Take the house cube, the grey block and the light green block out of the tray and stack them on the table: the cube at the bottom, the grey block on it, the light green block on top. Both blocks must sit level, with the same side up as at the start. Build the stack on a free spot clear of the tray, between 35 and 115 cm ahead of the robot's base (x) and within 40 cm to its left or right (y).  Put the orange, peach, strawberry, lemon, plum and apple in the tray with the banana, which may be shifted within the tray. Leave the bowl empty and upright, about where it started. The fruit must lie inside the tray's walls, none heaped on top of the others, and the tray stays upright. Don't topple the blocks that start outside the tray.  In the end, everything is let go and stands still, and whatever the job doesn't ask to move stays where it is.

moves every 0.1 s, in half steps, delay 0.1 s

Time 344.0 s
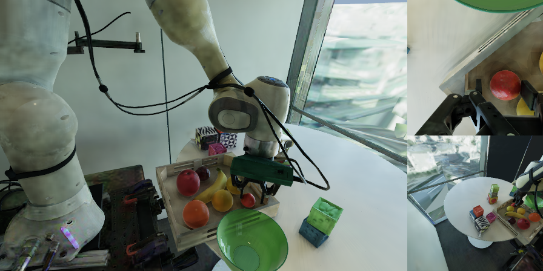C528 R539609361501600498405502532055e451465365

R478350513505504503500
R474358514507506503500
R472382512507506503500
R474402510507504503500
R475436508505504503500
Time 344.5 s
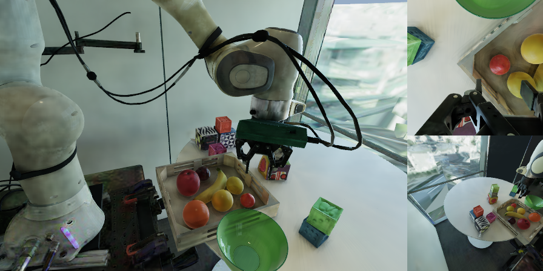C528 R539585361502600499405502532055e439457350

R477464507
R480484504
R482494502
R482498502
R482498502
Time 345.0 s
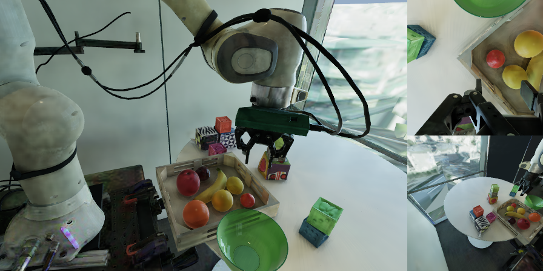C528 R538579362501600501406501533055e435455343

R486496503
R488496503
R492498500
R494500499
hold
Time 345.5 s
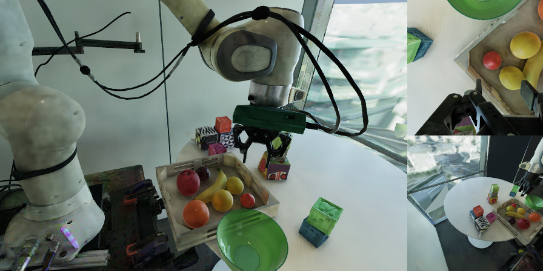C528 R537579362500600500406500534055e434455342

hold
hold
hold
hold
hold
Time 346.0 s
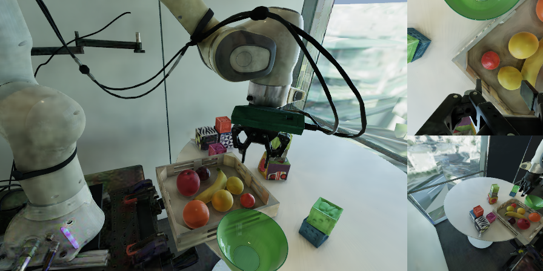C528 R536579362500600501406500534055e434455341

hold
hold
hold
hold
hold
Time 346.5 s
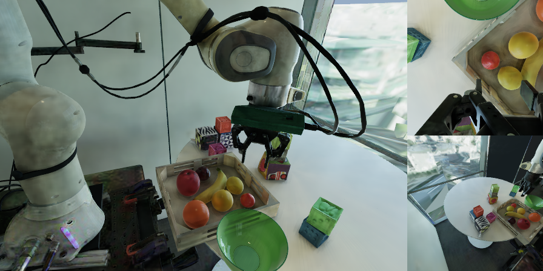C528 R536579362500600501406500534055e434455341

hold
hold
hold
hold
hold
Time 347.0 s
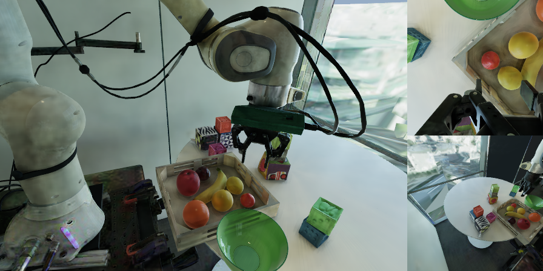C528 R536579362500600501406500534055e434455341

done
